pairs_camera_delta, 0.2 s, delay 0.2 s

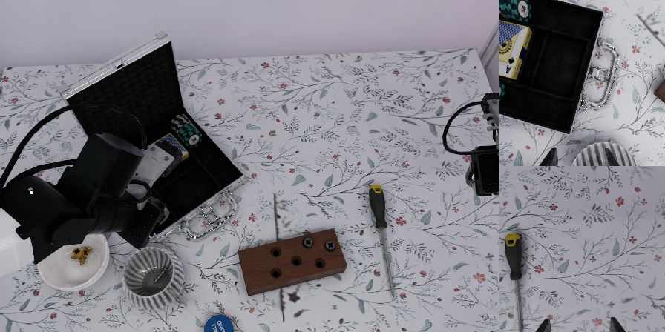R 365 18 712, 1 18 98, 100 -5 0, 44. L -150 71 734, 32 8 94, 80 51 -31, 32. Camera 811, -2 -50 -87

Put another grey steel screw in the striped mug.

R: position x=+0 y=+0 z=+0 grip=+1 | L: position x=+147 y=+14 z=+4 rotation rx=+2.8 ry=+8.8 rz=+9.4 grip=+1
